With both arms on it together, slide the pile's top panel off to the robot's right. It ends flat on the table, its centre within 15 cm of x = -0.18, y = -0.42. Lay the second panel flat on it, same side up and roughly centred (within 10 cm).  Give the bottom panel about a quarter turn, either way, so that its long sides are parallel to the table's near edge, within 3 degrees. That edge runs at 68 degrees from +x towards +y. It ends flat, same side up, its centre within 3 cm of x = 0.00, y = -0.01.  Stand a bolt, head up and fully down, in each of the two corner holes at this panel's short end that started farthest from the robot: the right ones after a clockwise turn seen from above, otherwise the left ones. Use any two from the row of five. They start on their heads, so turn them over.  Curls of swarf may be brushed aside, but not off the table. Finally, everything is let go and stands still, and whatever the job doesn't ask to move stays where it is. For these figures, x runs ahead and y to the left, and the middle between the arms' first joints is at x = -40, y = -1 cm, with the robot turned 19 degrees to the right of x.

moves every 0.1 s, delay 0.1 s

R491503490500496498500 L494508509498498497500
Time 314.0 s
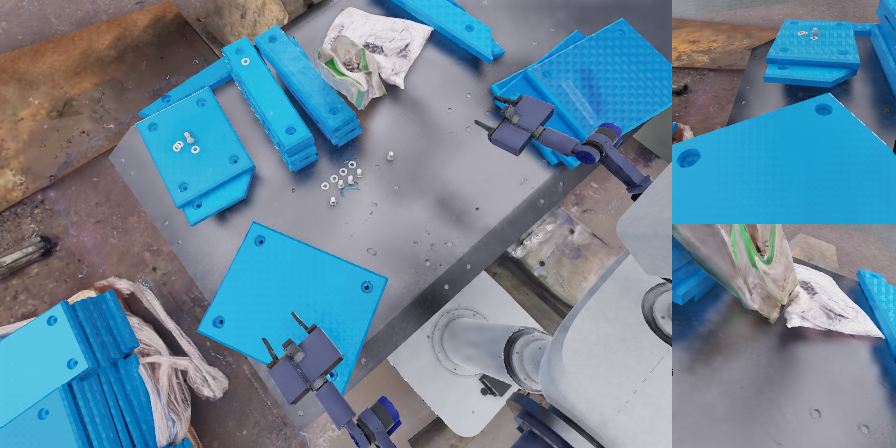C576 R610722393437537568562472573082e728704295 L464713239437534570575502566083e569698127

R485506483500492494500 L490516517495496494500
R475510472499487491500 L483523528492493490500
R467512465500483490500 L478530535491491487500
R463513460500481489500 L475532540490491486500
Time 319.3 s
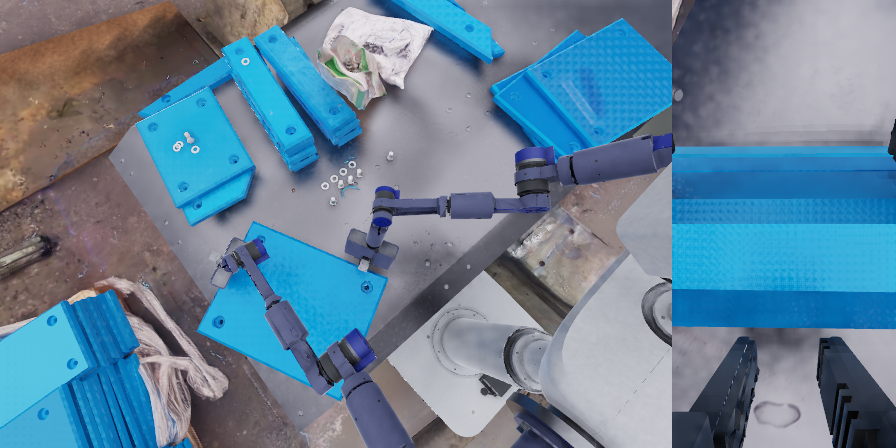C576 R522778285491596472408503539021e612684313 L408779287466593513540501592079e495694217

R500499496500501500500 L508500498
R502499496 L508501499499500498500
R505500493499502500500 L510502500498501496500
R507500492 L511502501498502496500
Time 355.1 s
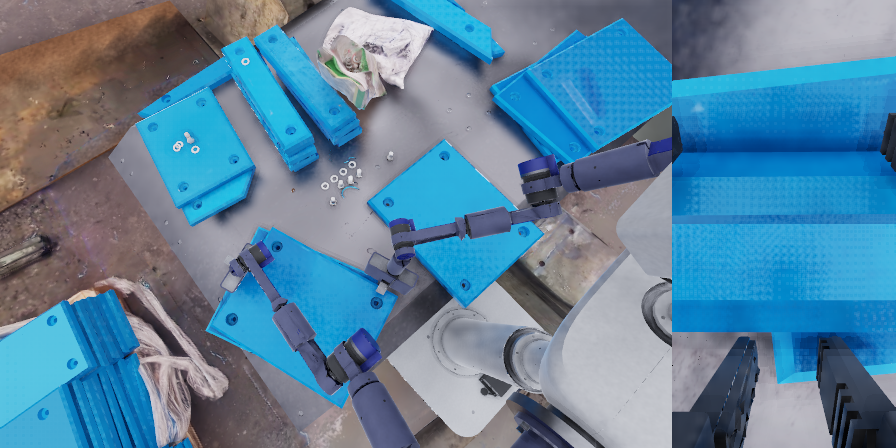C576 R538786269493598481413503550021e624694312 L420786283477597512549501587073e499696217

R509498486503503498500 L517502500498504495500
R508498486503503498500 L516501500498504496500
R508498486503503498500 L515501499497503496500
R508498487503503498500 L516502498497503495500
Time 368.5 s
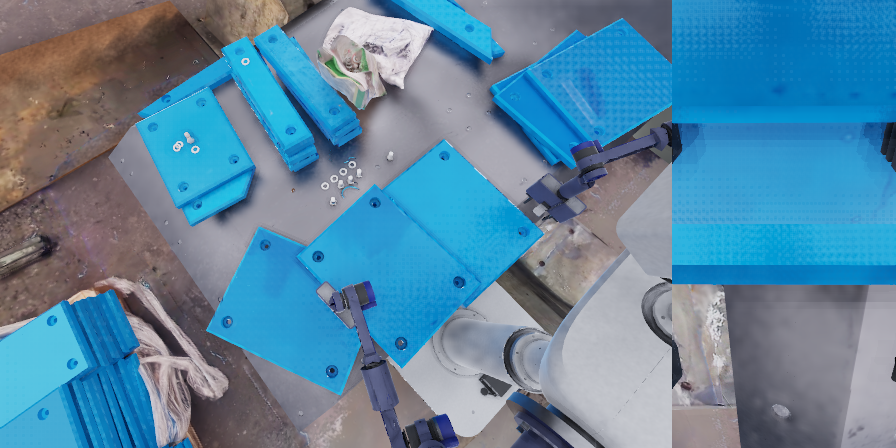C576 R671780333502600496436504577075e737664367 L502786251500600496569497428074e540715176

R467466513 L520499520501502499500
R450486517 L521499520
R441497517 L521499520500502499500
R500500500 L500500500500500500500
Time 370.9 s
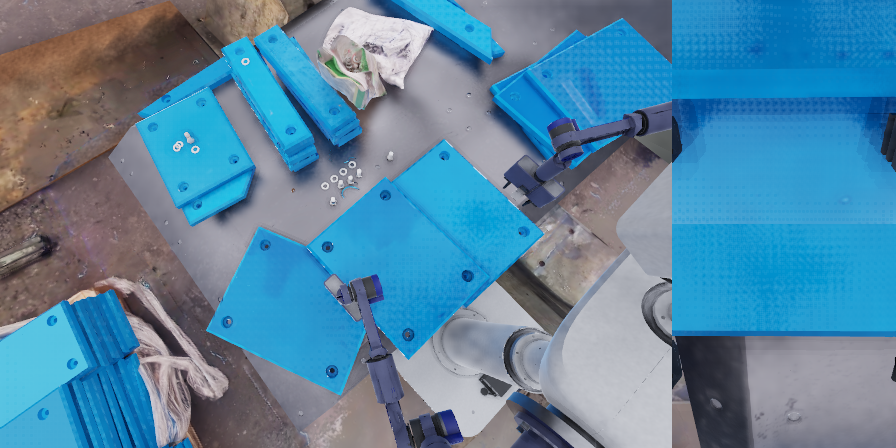C576 R645768342503600497436504577075e723674371 L507787257502600498567497426074e543715179

R439504515 L503499504
R438504516 L504499503
R437504516 L504498503
R437505515e444525488 L503498504
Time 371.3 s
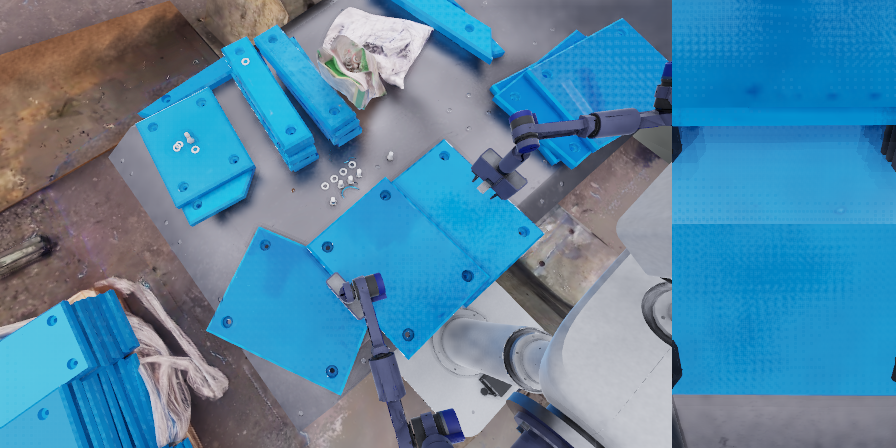C576 R620770348503600496436504576075e702686369 L508787258502600498567497426074e543715180

R437504516e443521487 L504499505
R437504515 L506499505
R437504515 L507499505500501500500
R437504515499499500500 L507499506
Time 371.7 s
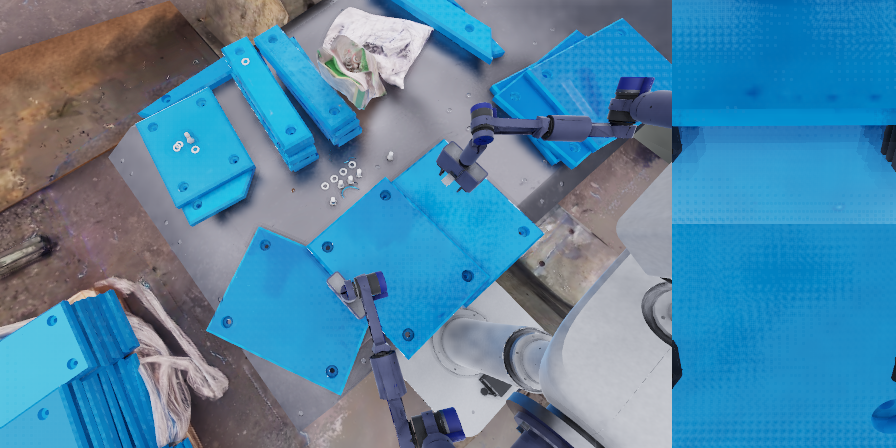C576 R593773356503600497436504576075e678693365 L508787258500600496567497426074e544715181

R439503515 L508499508
R442503514 L509499509
R455502510 L510499509501502499500
R466501507e465495488 L511500510
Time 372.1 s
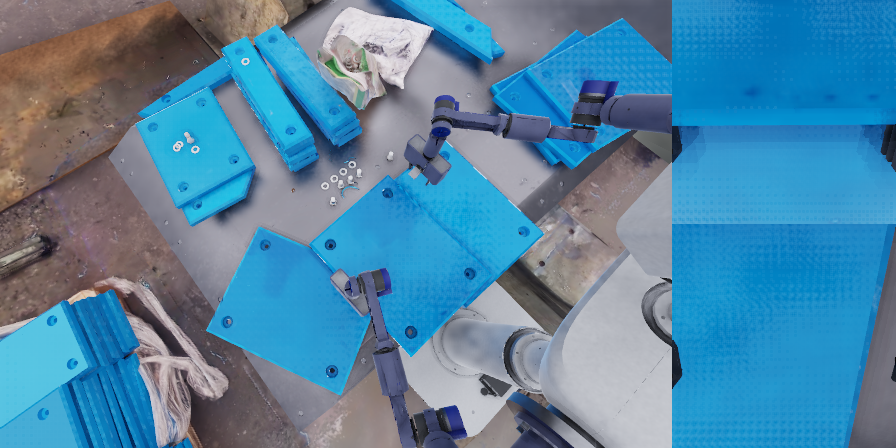C576 R569775362503600496435505576075e654692361 L511787260500600495567496426074e545714183

R483500504e482498492 L512500511
R496500500 L512499511
L513499512501501499500
L514499514501502498500
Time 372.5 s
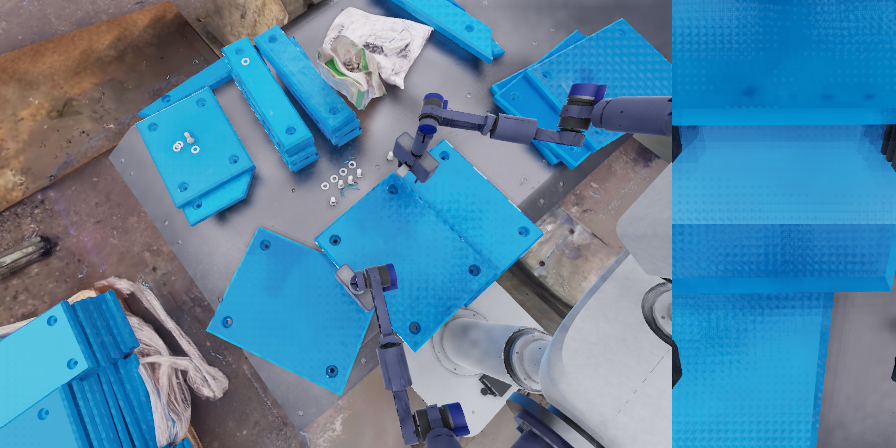C576 R562775364502600496435504576075e646690358 L515787263500600496566497425074e546714185

L515499514
L516499514
L516499516500502499500
L517499517
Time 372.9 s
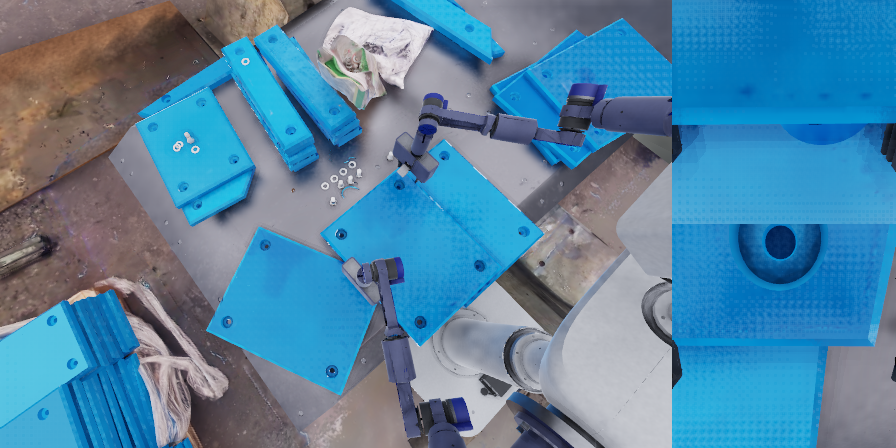C576 R562775364502600496435504576075e646690358 L520787269501600495565496424074e547713189

L517499517
L518499518501502499500
L520499518
L521499517
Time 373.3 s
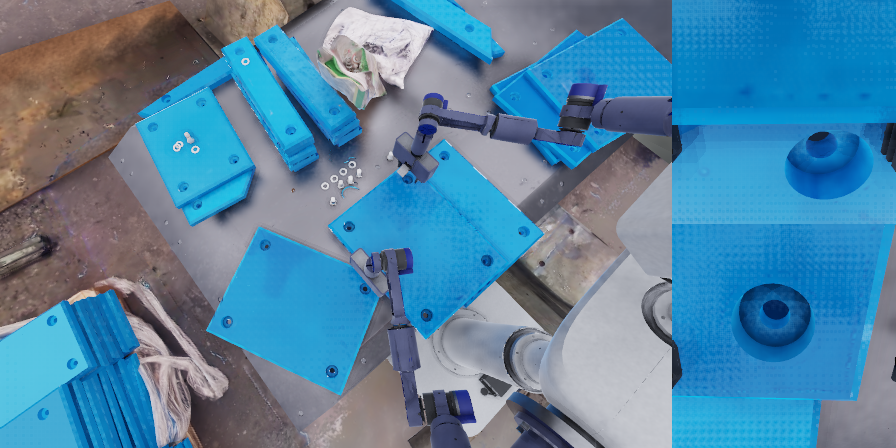C576 R562775364502600496435504576075e646690358 L526786275501600495564496423074e549711195

L521499518
L522499518e499496511
L522499518e498497510
L521498518
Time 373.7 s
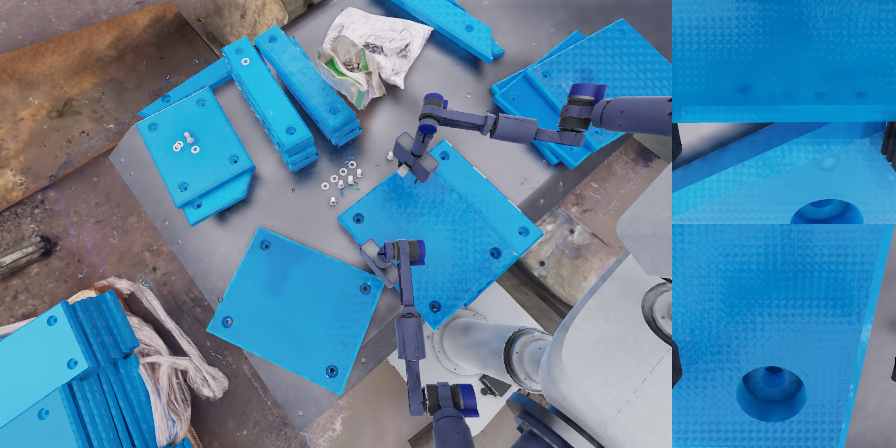C576 R562775364502600496435504576075e646690358 L535786283501600495563496423074e550709201

L521498517
L522499518
L522499518502500499500
L522498518502500498500e496496511
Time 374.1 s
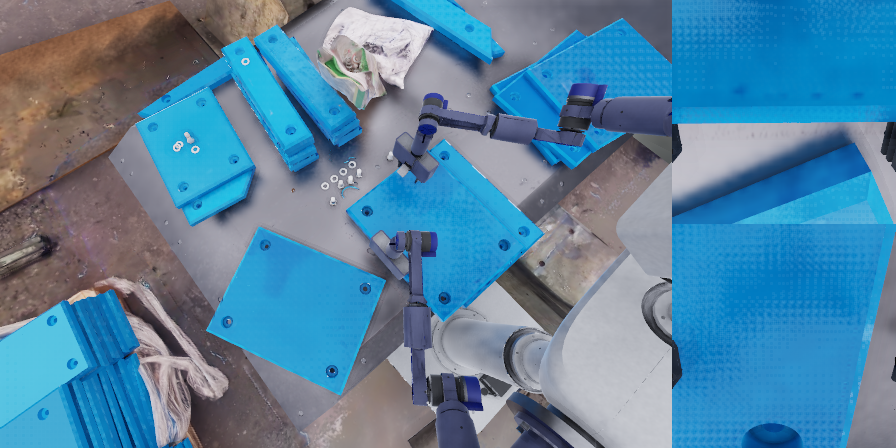C576 R562775364502600496435504576075e646690358 L542786289501600495563496423074e552707206

L522499518502500497500e493496511
L521500518503501496500
L521500518504500495500
L522499518505500494500
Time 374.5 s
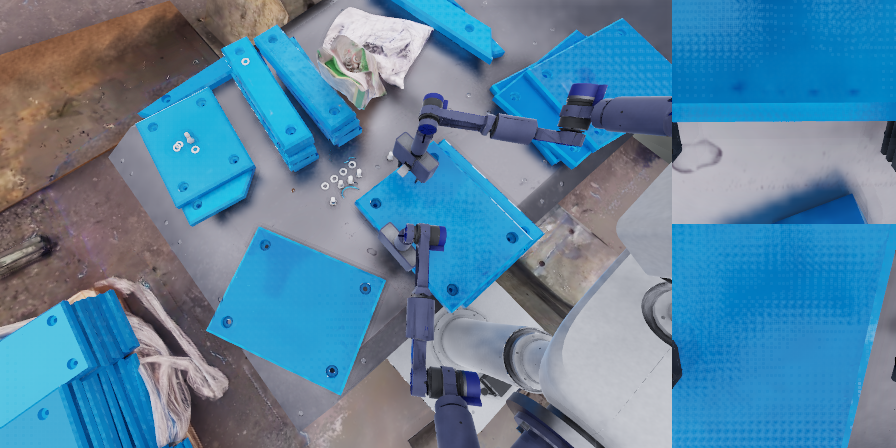C576 R562775364502600496435504576075e646690358 L549786296504600498563497422074e551705210

L522500517505500493500
L522500516505500493500e492500503
L518500513505500494500e489501501
L513500511504500495500
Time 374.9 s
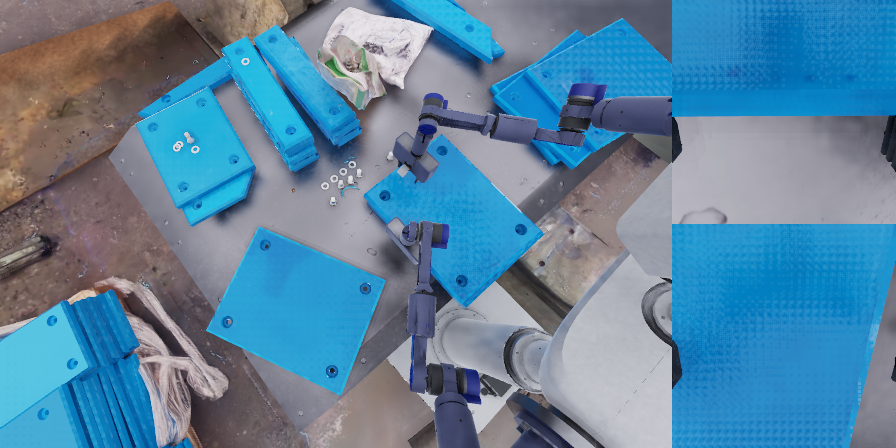C576 R562775364502600496435504576075e646690358 L559787303514599506563496422074e550704212

L507499506502500497500
L504499503
L504499502
L503498502
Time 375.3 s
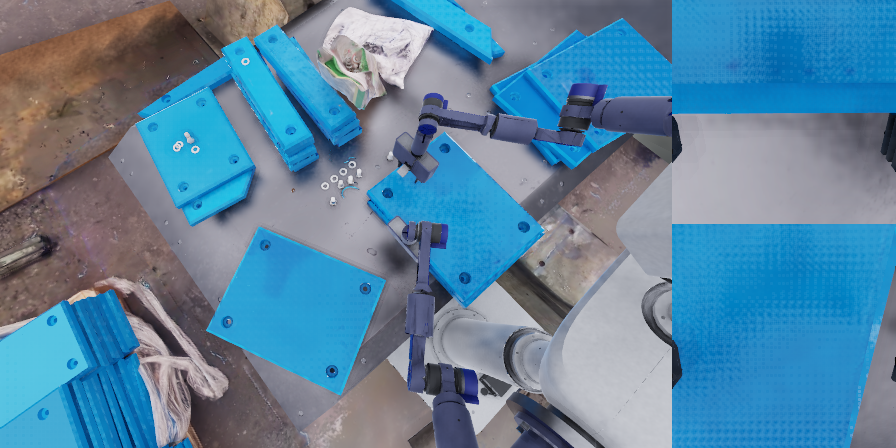C576 R562775364502600496435504576075e646690357 L559787304515599508563496422074e550705211

L503499502
L503499502
L503499502
L504499502
R493501489 L500498492
R487503479 L496497482500499500500
R483504473 L512499472498499502500
R482504471 L527501466497500503500
R482503470 L533502461497500503500e515507469
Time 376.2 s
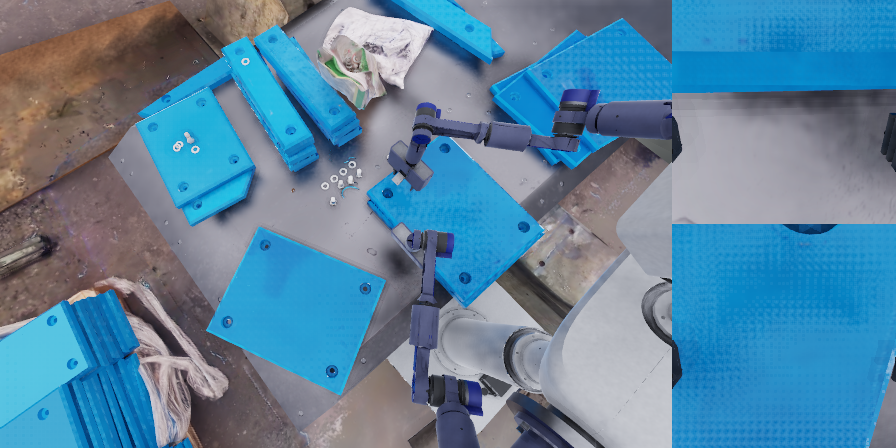C576 R556776355502600496435504576075e641691353 L564785297514599508563497423074e553707204

R482503470 L535502459497500504500e514506467
R481503469 L529503465497500503500
R481503469 L522502473498500502500
R482503470 L511501485
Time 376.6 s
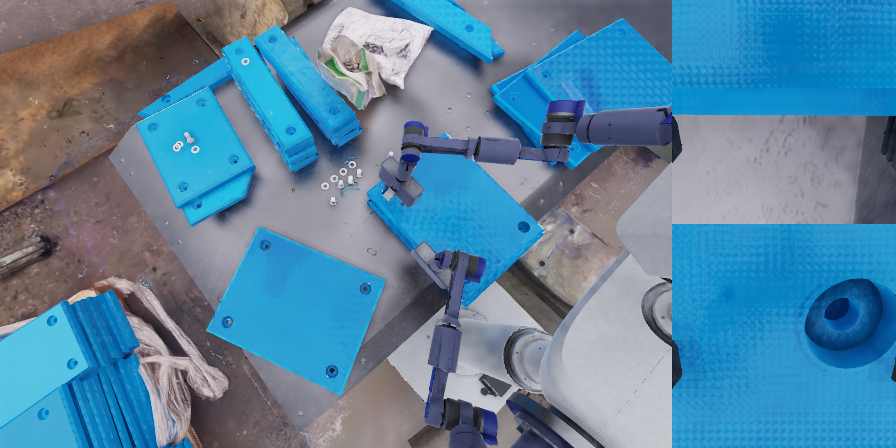C576 R549777343502600496435504576075e633691346 L577786282509599504564497423074e560709193

R482504470 L503500497
R481503470e481498475
R482503469501500500500e481497474 Le493502501
R487508471 Le492502501
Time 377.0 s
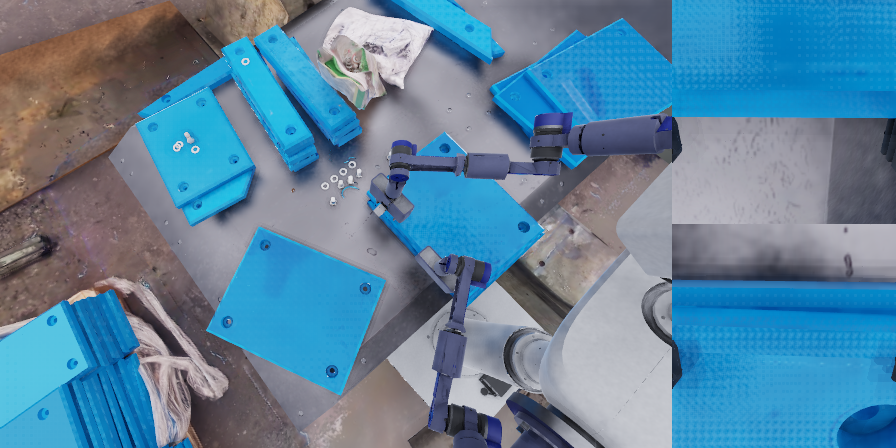C576 R541779330502600497435504576075e626690337 L579787279509600503564496423074e561709190

R491513473499500501500
R500518479
R507521485
R510523488499500501500
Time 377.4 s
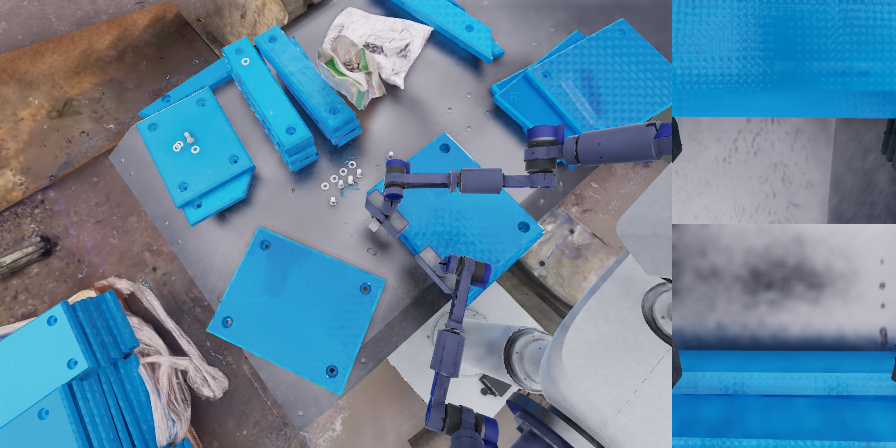C576 R539785320501600496436504576075e622690329 L579787279509600503564496423074e560709191

R511523489
R511522490499500501500
R511521491 Le493502501
R509513497 L502500501e492502501
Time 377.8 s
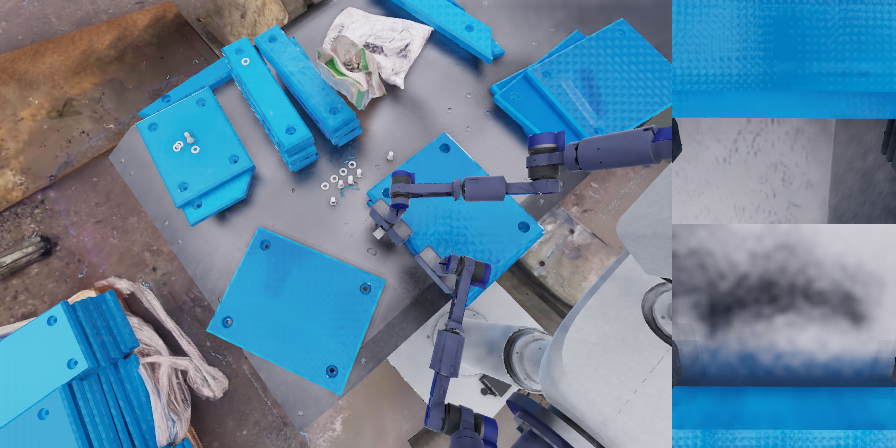C576 R543794315499600495436504576075e626693327 L579787279509600503564496423074e559709191

R506503502501500499500 L503500503501500499500
R505501504 L505500504502500498500
R504501503501500498500 L506500505502499498500
R505500504 L506500505501499498500
